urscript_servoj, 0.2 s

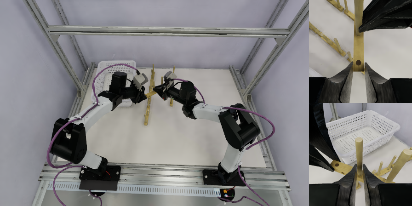R joints 34 103 57 45 -24 -1, 393 44 220, 52 85 0, 85 -52 1, 8. L joints -19 83 59 -9 32 18, 363 100 193, 51 -72 -47, -81 -59 1, 18. Camera -181 15 928, 56 3 -83, 4 -100 -1
servoj([0.5948, 1.7982, 0.9982, 0.7920, -0.4212, -0.0175]) # right
rq_move(230) # right
servoj([-0.3300, 1.4510, 1.0345, -0.1504, 0.5537, 0.3068]) # left
rq_move(202) # left

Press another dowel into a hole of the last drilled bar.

servoj([0.5948, 1.7982, 0.9982, 0.7910, -0.4224, -0.0206]) # right
rq_move(175) # right
rq_move(255) # left
